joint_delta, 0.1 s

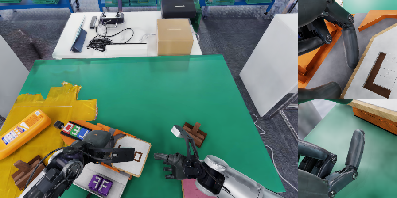R joints -29 -22 62 -81 -76 -27 31, 359 -61 73, 5 99 -10, 15 -11 -98, 29, tips 76 129 62, 55 130 143, 33 95 74, 11 104 76, -11 113 68. L joints -20 7 -33 -84 -52 -36 22, 391 122 65, -5 -14 -99, -92 40 -1, 20, tips 45 -128 83, 5 -129 146, -10 -96 73, -31 -98 75, -50 -97 68. Camera 153 -23 734, 59 -2 -81, -2 -100 1

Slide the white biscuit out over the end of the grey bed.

R497501498501498499502504t500500500i500499500r500500500 L501499501500499499499498t500500500i500500500m500500500l500500500
